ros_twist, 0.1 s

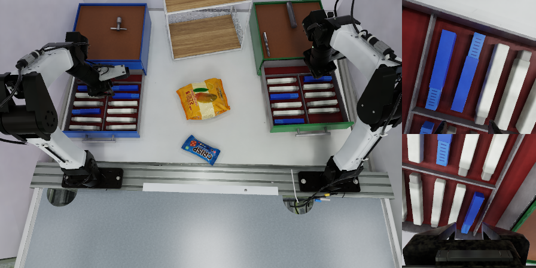R 370 -372 130, 12 -31 -94, 94 33 1, 37. L 314 368 87, 10 -29 -95, -96 -29 -1, 37. Camera -162 28 898, 35 1 -94, 1 -100 0

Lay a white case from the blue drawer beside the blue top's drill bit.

right_twist: {linear: {x: -0.021, y: 0.002, z: -0.043}, angular: {x: 0.04, y: -0.01, z: -0.24}}
right_gripper: {position: 0.038}
left_twist: {linear: {x: -0.032, y: -0.001, z: -0.051}, angular: {x: 0.05, y: 0.00, z: -0.27}}
left_gripper: {position: 0.038}
